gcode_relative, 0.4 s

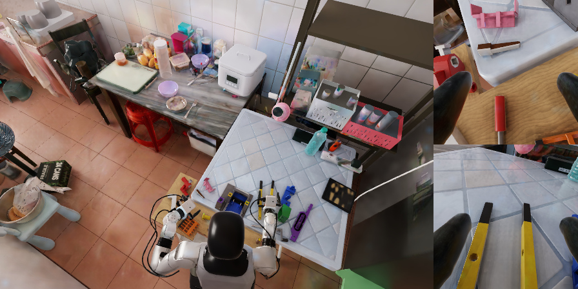R 359 -224 64, 98 -9 -19, -7 -99 13, 83. L 269 169 67, 67 -50 -55, -70 -67 -24, 83. Camera -139 36 1199, 57 3 -82, 8 -100 2

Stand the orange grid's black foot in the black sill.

T2 G91 G1 X-17.1 Y10.9 Z0.3 A7.4 B5.7 C-13.4 S82.6
